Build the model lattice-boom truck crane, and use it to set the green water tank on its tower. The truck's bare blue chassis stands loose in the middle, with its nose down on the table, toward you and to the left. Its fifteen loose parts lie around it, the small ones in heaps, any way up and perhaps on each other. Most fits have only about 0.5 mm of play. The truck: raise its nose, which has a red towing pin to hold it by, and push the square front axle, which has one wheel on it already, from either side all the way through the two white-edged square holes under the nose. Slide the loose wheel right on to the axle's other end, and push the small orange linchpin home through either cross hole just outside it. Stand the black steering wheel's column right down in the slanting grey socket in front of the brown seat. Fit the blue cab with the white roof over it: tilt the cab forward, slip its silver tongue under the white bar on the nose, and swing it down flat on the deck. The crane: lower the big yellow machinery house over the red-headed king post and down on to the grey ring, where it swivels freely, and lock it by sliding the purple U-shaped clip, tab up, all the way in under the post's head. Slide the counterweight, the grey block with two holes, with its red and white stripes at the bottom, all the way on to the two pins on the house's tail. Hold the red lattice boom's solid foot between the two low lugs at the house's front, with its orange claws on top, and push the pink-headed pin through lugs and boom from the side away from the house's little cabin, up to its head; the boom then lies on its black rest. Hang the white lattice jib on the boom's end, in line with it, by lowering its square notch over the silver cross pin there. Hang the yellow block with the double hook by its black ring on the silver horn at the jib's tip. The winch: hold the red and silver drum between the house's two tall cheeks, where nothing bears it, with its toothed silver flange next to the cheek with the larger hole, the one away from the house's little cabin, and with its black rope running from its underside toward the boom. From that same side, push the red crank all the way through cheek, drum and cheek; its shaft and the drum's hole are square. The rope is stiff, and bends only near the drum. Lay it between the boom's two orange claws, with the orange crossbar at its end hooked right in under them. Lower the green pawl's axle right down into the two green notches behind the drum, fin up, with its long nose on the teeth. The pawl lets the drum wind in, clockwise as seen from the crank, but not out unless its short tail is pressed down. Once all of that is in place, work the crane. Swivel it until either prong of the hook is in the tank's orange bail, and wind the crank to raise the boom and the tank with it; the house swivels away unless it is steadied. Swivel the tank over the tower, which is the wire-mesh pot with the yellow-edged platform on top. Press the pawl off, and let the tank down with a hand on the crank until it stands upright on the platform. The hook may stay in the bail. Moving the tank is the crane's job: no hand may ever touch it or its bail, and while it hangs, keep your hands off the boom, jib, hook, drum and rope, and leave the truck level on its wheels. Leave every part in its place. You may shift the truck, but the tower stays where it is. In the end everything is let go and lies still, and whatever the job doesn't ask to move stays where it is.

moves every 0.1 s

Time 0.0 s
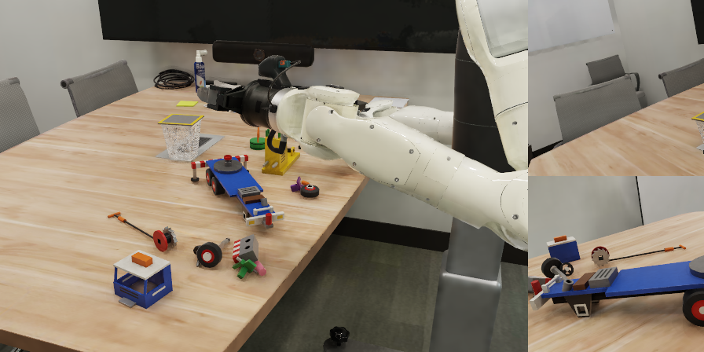C523 R530608554423510437439517578090e633587539 L480556485432500573572522566090e592576404

R498492501 L500501498496501499500
R496484502 L499501496493502498500
R492465503e509498516 L499500492485505497500
R489451505e510497523 L498501489478508496500
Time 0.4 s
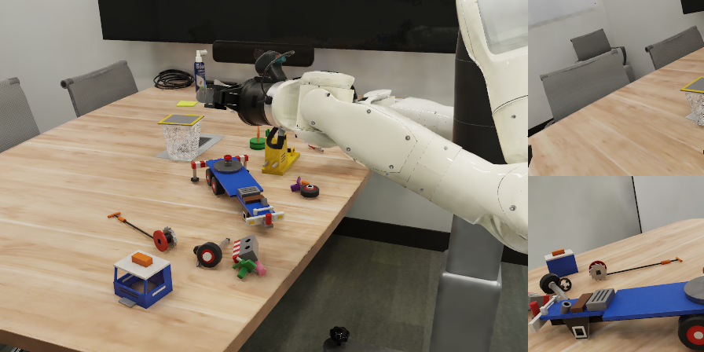C523 R528598556422510438440518578090e634587543 L480558483437516576577528558090e586571398

R489446507503499498500 L497498485474508496500
R488444512504500497500 L496500484473508495500
R491446524507501493500e497490549 L496500484473509495500
R494452533509502488500e498482565 L496501483472509495500
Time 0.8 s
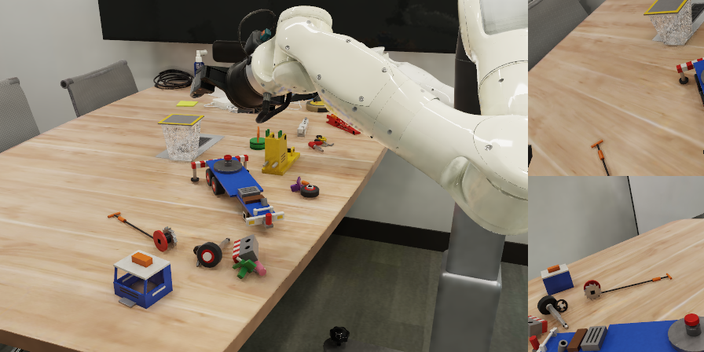C523 R524577563423521439443521579090e633583558 L479559476450551570586539533090e570552386

R497457540512501483500 L496502483472509495500
R498459546513501481500 L496503483472508494500
R499459551515502480500 L496503482472508494500
R499461551515503479500e504406587 L495503480471508494500
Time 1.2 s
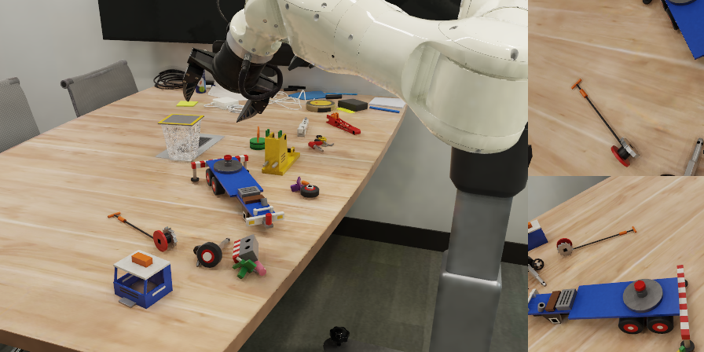C523 R523560581433552447450521584090e628565588 L478560470463577551592539508090e555529382

R499462550514503479500e514375580 L496503483471509493500e456504528
R503468555514504475500e504365558 L496500484469510493500e452498533
R505470557514505477500e492385530 L496498486471509494500e459476527
R506469557512506478500e483399514 L496497489476508495500e471457519
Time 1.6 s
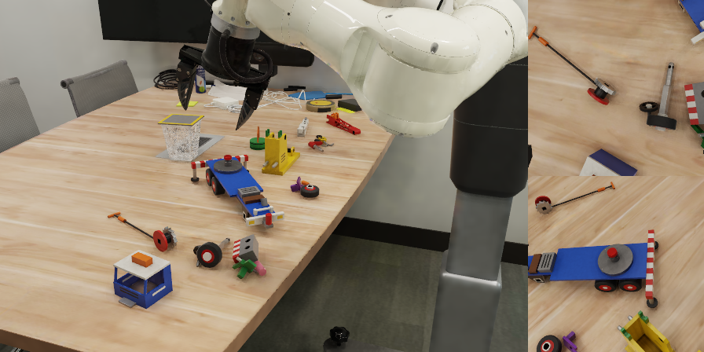C523 R521551591447572455453520586090e627530607 L478562464475594525594529484090e541525390

R509466560512508480500e483408506 L496500488480506496500e483452512
R512464566512509481500e482415501 L497501488483504497500e488456511
R514466564511510483500e487428498 L497500489488503498500e493468508
R513469557510510487500e490440496 L498500493493502499500
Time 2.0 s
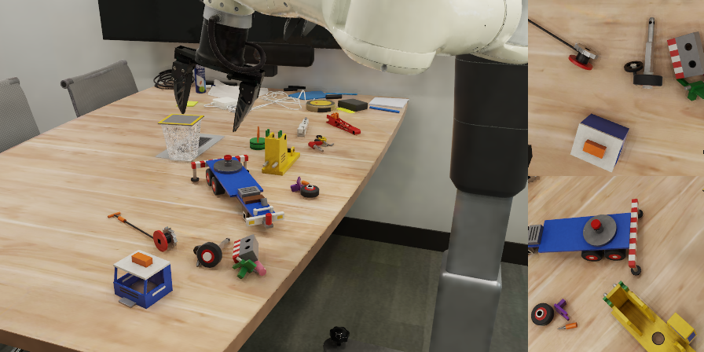C523 R521547599458581460457520588090e621515609 L477562461480598508594522474090e537512394

R511475542508508492500e496459496 L499500498
R507484525505505497500e500479497
R501495507
hold
